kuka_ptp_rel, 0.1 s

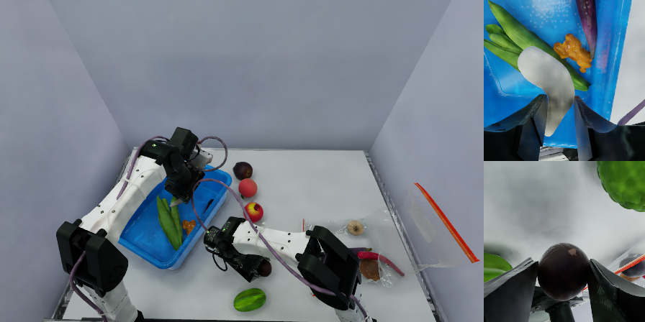R joints 61 118 87 -67 18 9, 195 -51 55, 19 -27 -94, 76 -56 32, 49. L joints -21 103 104 -72 -4 11, 354 193 201, 31 -5 -95, -49 -87 -11, 30. Camera -81 -7 864, 66 2 -75, 2 -100 -1

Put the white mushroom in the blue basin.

R: PTP_REL {A1 0.20, A2 1.01, A3 -0.48, A4 1.52, A5 -0.07, A6 -0.26}
R: GRIP(7.4)
L: PTP_REL {A1 1.96, A2 -0.48, A3 -0.68, A4 -0.25, A5 0.33, A6 2.47}
L: GRIP(0.0)
